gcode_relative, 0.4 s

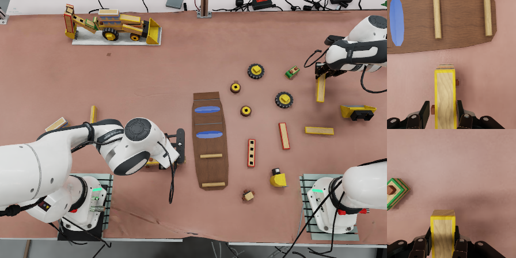R 530 -548 80, 2 4 -100, -16 -99 -4, 32. L 143 154 128, 0 -11 -99, -100 -1 0, 44. Camera -49 27 1057, 31 3 -95, 0 -100 -3

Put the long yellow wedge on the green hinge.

T1 G91 G1 X9.0 Y12.0 Z3.4 A0.1 B-0.2 C16.6 S0.0
T2 G91 G1 X0.0 Y0.0 Z0.0 A0.0 B0.0 C0.0 S43.8
